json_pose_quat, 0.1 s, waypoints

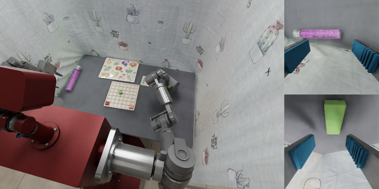R 606 -349 52, 47 -31 -82, 55 84 0, 54. L 374 395 150, 33 1 -94, -94 -3 -33, 74. Camera -36 -268 910, 49 11 -86, 22 -97 0
{"right": {"position": [0.606, -0.349, 0.052], "rotation": [0.283, 0.273, 0.915, -0.087], "gripper": 0.054}, "left": {"position": [0.374, 0.395, 0.150], "rotation": [0.120, -0.706, 0.688, -0.117], "gripper": 0.074}}

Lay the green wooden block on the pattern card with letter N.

{"right": {"position": [0.605, -0.347, 0.046], "rotation": [0.284, 0.280, 0.913, -0.092], "gripper": 0.055}, "left": {"position": [0.372, 0.394, 0.148], "rotation": [0.119, -0.707, 0.688, -0.117]}}
